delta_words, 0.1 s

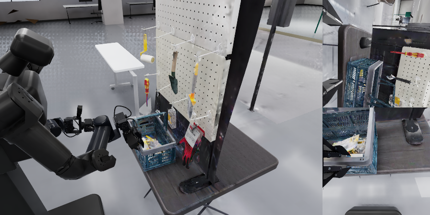R -119 757 820, 35 92 14, -86 38 -34, 17. L -372 781 1047, 94 18 28, 31 -15 -94, 107. Camera 889, 0 53 85, 100 0 0

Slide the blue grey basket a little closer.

R left 1 down 1 near 2 tipaway 0 close 8
